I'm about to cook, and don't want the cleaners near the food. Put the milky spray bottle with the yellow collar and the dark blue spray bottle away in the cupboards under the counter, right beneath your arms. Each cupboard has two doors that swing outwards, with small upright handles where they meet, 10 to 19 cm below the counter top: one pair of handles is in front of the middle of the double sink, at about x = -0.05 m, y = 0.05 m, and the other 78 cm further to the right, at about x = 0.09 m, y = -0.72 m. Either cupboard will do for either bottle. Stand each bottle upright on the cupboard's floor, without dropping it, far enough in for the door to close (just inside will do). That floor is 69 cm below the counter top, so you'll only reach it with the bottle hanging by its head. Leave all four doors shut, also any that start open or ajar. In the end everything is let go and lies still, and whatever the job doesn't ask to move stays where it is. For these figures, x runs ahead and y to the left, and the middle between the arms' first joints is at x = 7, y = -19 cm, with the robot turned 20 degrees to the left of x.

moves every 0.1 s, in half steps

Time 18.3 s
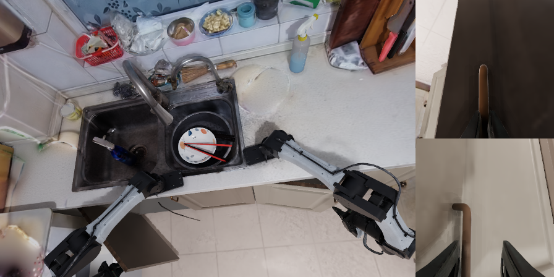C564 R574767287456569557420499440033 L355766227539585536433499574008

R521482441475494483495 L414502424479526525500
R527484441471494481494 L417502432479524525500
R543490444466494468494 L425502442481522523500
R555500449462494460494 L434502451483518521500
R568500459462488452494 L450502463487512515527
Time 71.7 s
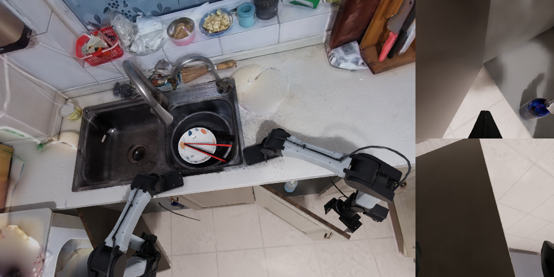C564 R579804275475591466560487421095 L356787256432563539543492590000

R505458474482530499500 L514436497520486495500
R509454472482528497500 L515434489516484495500
R518450465480528495500 L513428485516484493500
R522442459476532493500 L513414475514482493500
R522448461478526493500 L509432474510484493500
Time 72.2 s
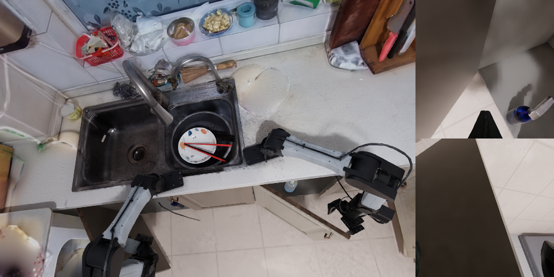C564 R580798272469588464545480413095 L358773254431562537535484592000

R516448461478526495500 L509432476512482491500
R512446459478528495500 L509430484515480489500
R512442457478532495500 L509418480517478487500
R514448459480526495500 L507434476513480489500
R512446455478528493500 L505436472513478487500
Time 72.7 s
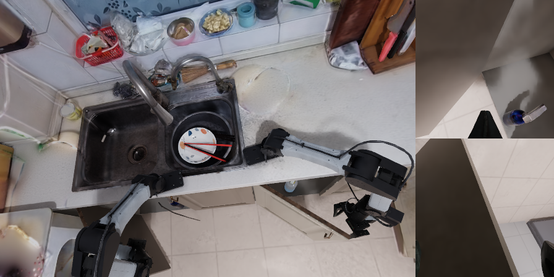C564 R582791269466586462531472409095 L358758249430563532525480595000

R506444454478530493500 L503436478515476483500
R504440452478532493500 L501424474515472481500
R508446454480526493500 L501438474511478483500
R509434446476534493500 L492432464513472477500
R503426440474540493500 L486426457520464469500
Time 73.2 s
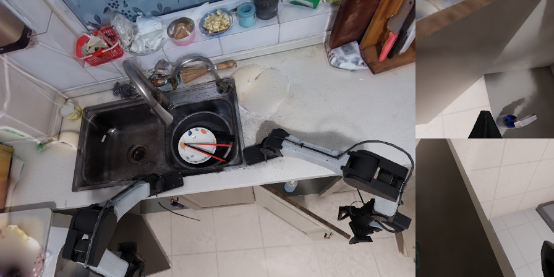C564 R582784264462584462514465408095 L357744244429566526509472596000

R493416432470550492500 L471418438518460461500
R486410427468554492500 L464418418516456457500
R475412431470554492500 L460444414516456453500
R469418438472554495500 L464470420519456451500
R474438457478540499500 L481492443516464459500
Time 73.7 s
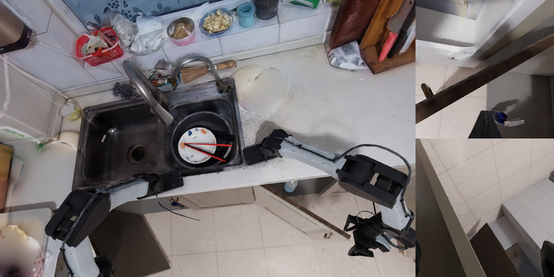C564 R578772254454582465483453413095 L347729230439578517484467593000

R474442463476540499500 L479512443514464457500
R470442466476544499500 L475530443517464451500
R463442470472550499500 L465542434513462447500
R463440470470554498500 L457546436507462444500
R459446480468556498500 L469556448505460442500
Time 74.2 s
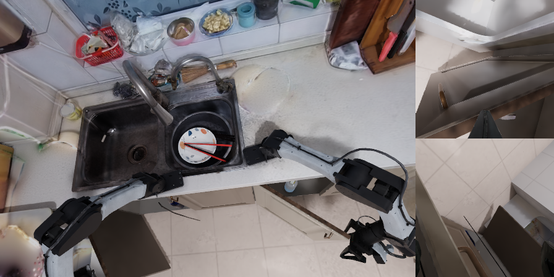C564 R572767251446579472460446426095 L337732221457589516460466585000

R458452490470556500500 L476564455503458442500
R460460500468556500500 L486572465499456442500
R447464513474558507500 L491574474495456442500
R462474532486556501500 L497576480493458442500
R475480553500552496500 L501576482489458443500
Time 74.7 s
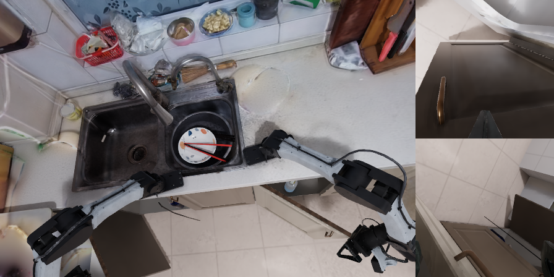C564 R573764249446579472437440451095 L331743220481597514437477574000

R492486572517548489500 L509580488487460443500
R508488584525546483500 L516582493485462441500
R521488591531546480500 L538570502489466445500
R535486590531544476500 L560556511495470450500
R546480578527542475496 L581534522502476458500
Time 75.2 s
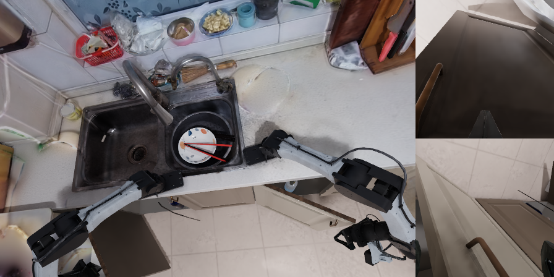C564 R576765263453589499417456466094 L333756225509599515421498561000

R551476569523540475500 L591522531508480464500
R547474552519534477500 L590520533512484469500
R544474546517534481484 L596512541516484471500
R538474548519534483484 L592506543515484473500
R532476544519532487491 L578502538511486479500
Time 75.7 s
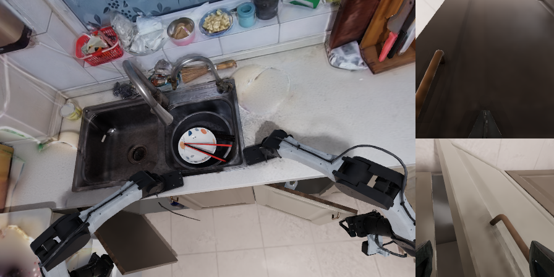C564 R582764273466592520407469480076 L347761236521593529415502553000

R524478547520532491479 L570496542513486481500
R517478551522534495479 L564492543513486485500
R514478549522532497489 L554490539511488487500
R505482552524532501479 L554490549513486487500
R499486556528532505480 L553492555515486487500
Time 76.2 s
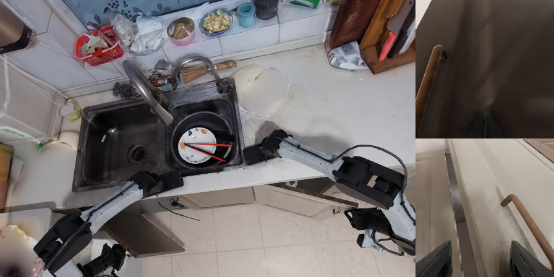C564 R584763280473590535404474493046 L358762247525587542412502548000

R493488554528532507489 L547492552513486489500
R489494558529532512479 L545492556514486491500
R483500565531532516479 L541494560514486491500
R481504567531528516489 L533494554512486493500
R478508573535528520490 L531494560514486493500
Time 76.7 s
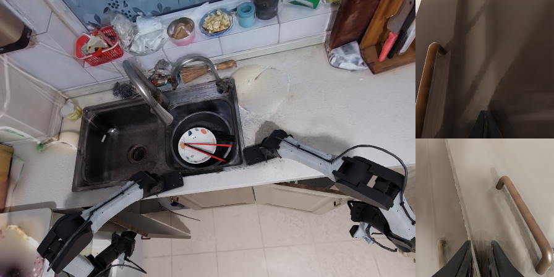C564 R584761290479583552404472506012 L366762263524578557408499540000

R478512581537528524491 L529496564516484493500
R478514579537526524500 L525496557516486493500
R477512591539522528496 L523498563518484491500
R483508599541520528500 L521500569520484491500
R487506597539518528500 L519504567520486491500
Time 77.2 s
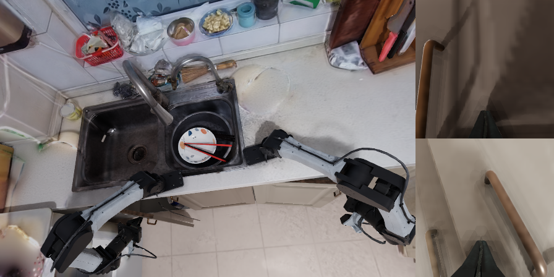C564 R584763301480571568408462513000 L370761277519570569405495531000

R485506599541518530500 L520504577525484489500
R483506597539518530500 L522508585529484489500
R482504583535516528500 L520510579525486489500
R482500569529512525500 L520508577527488487500
R483498557525510523500 L518506575525488487500
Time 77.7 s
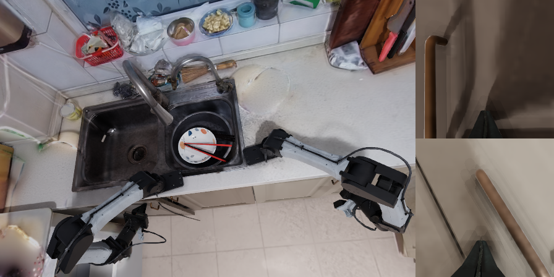C564 R583765315479557580414451512000 L373761292513557581402493520000

R484498541519508521500 L515508559521492487500
R483498529515506519500 L514508545515494489500
R492498496508508508500 L513504529510496491500
R502498466500512500500 L509504514505500490500
R502498468500510500500 L513500515506500490500
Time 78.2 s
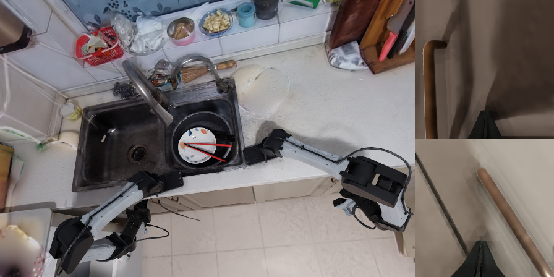C564 R584764315481556581414451514000 L373762296510552585402493516000

R507496446494512496540 L510504503502502492500
R511494432489510489540 L506506490498502494500
R516494423483508487540 L503510482494502496500
R514494427483506487531 L498512466488504497540
R513490439485504489524 L494514452482506501540
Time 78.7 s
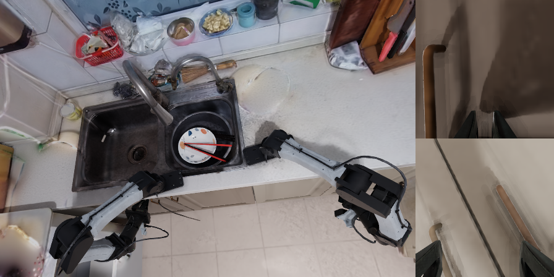C564 R586765304491561579413456524065 L372763295509554584402492516027

R513488451487500489509 L493514446480506501540
R512486459486500491500 L497512446480506501531
R512488463488498491500 L502510452482506499523
R510488470490498494500 L506508458484506497508
R507490474492498494500 L508508462486506495500
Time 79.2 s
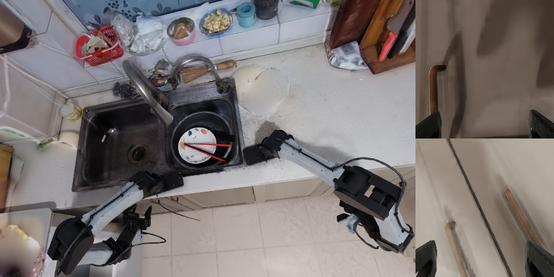C564 R587764300494564576412460527070 L369764289506560580402489516070

R505490480494498496500 L508508464486506495500
R505490482494498496500 L508508464486506495500
R505490482494498496500 L508506464486506495500
R503490482494498496500 L508506464486506495500
R503490482494498496500 L508504468488506495500
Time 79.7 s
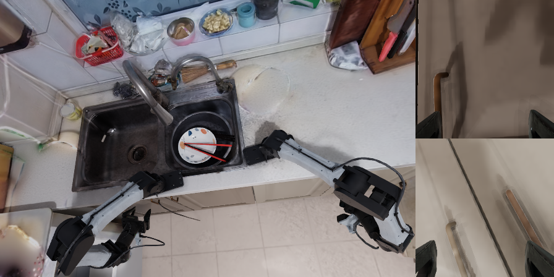C564 R587765299494565576412460527070 L368765285505564577402488516070

R503488482494498496500 L511504475490506495500
R503488482494498498500 L511504479490506494500
R503488484494498498500 L513504481492506494500
R503490484 L511504481492506494500
R503490484 L511504481492506494500
R503490484 L511504483492506494500
R503490484 L513504483492506494500
R503490484 L513504483492506494500
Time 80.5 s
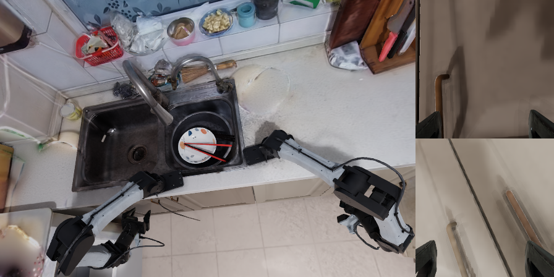C564 R587764299494565575412461527070 L368765284505565576402488517070

R503490486 L513504483492506494500
R505492488 L513504483492506494500
R502494494 L513504483492506494500
L509502484492504496500
L505502488494504498500
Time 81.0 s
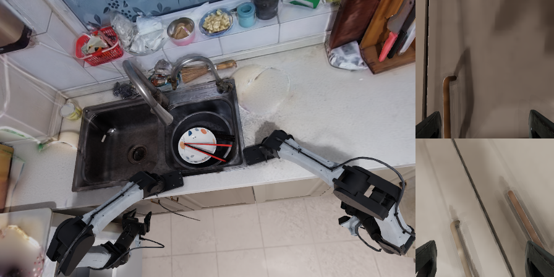C564 R587764297494567574412462527070 L369766283508566574402490519070

L502500494
hold
hold
hold
hold
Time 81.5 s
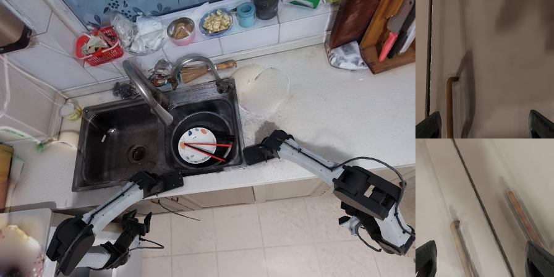C564 R587763297494567574411462527070 L369766282509567574402491520070

hold
hold
hold
hold
hold
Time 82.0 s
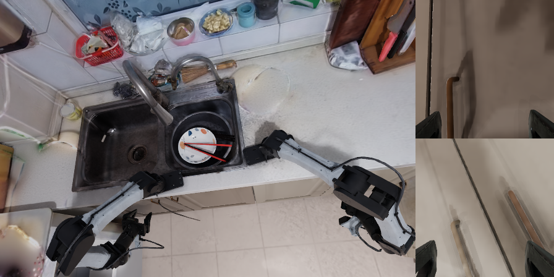C564 R588763297494567574411463527070 L369766282509567574402491520070

hold
hold
hold
hold
hold
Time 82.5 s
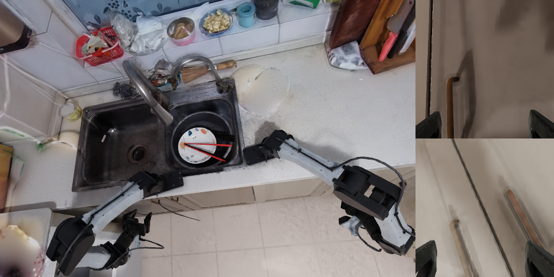C564 R587763297494567574411462527070 L369766282509567574402491520070

done
